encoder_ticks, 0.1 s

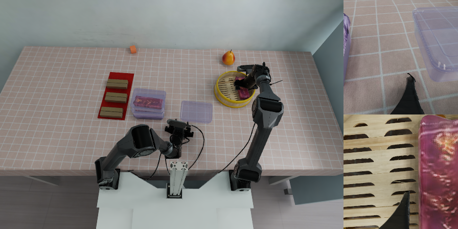R joints -12 126 -100 5 54 -17, 488 -381 50, 25 2 -97, 6 -100 0, 69. L joints -73 124 -51 -71 -56 22, 280 -35 16, 87 -20 -45, -22 -98 1, 58. Camera -183 18 999, 46 0 -89, 1 -100 1
1909,3487,914,2102,2659,1851,69,1222,3463,1468,1235,1415,2302,58

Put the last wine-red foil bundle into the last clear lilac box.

1914,3498,912,2108,2651,1848,41,1236,3438,1464,1229,1436,2341,57
